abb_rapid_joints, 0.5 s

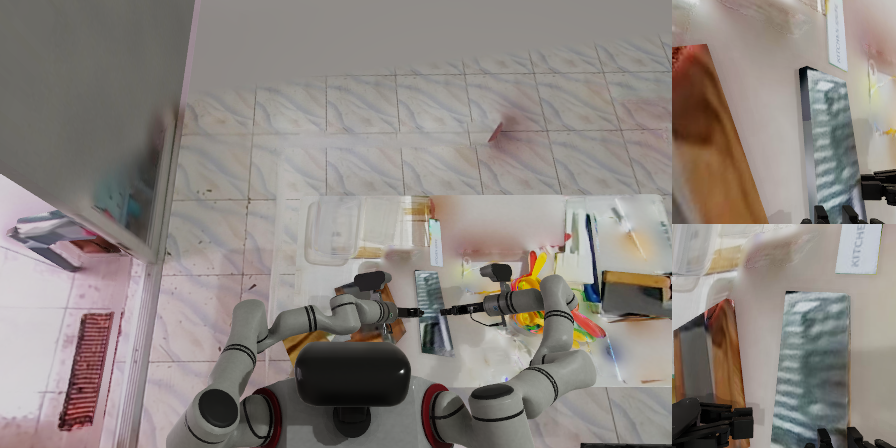R joints 18 86 -95 -37 -88 -86 136, 250 -299 23, 3 64 -77, 14 -77 -63, 18. L joints -54 -127 142 67 134 38 -252, 243 -204 43, 9 -64 -76, -6 -77 64, 16. Camera 52 21 1254, 36 0 -93, -2 -100 -1
T_ROB_R: MoveAbsJ [17.6,86.1,-95.1,-36.9,-87.9,-85.6,136.0], vmax, fine, tool0;
T_ROB_R: g_MoveTo 17.7;
T_ROB_L: MoveAbsJ [-54.1,-127.0,141.7,66.8,133.5,37.7,-252.0], vmax, fine, tool0;
T_ROB_L: g_MoveTo 16.1;

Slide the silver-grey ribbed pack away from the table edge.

T_ROB_R: MoveAbsJ [17.7,86.2,-95.3,-36.7,-87.8,-85.6,136.0], vmax, fine, tool0;
T_ROB_R: g_MoveTo 17.2;
T_ROB_L: MoveAbsJ [-57.0,-126.6,146.3,63.7,131.5,32.7,-255.0], vmax, fine, tool0;
